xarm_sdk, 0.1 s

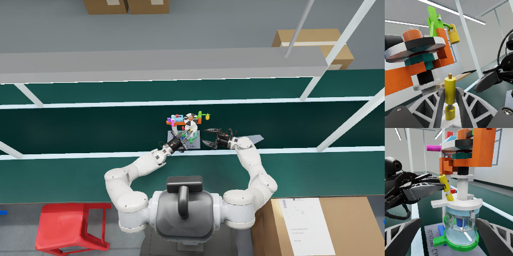R 498 -108 169, 34 94 -6, 94 -34 -1, 70. L 518 -19 201, 58 -79 18, -73 -61 -29, 12. Camera -152 -30 1395, 50 0 -86, -2 -100 -1
right.set_servo_cartesian([498.0, -107.8, 169.1, -174.9, -86.4, 64.9])
right.set_gripper_position(723)
left.set_servo_cartesian([517.7, -18.8, 201.0, -57.9, -69.7, -173.9])
left.set_gripper_position(126)

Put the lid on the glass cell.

right.set_servo_cartesian([498.1, -108.0, 169.3, -175.8, -86.3, 65.9])
right.set_gripper_position(727)
left.set_servo_cartesian([519.1, -18.9, 195.1, -57.7, -69.9, -174.2])
left.set_gripper_position(0)
